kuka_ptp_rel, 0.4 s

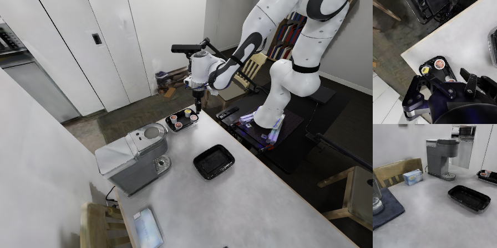R joints -22 4 -17 -142 3 147 -8, 368 -301 142, 0 0 -100, 57 82 0, 88. Camera 822 175 746, -40 -52 -75, -79 61 0

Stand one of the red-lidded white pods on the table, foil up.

PTP_REL {A1 -2.07, A2 7.38, A3 2.73, A4 1.00, A5 4.73, A6 6.04, A7 -3.54}
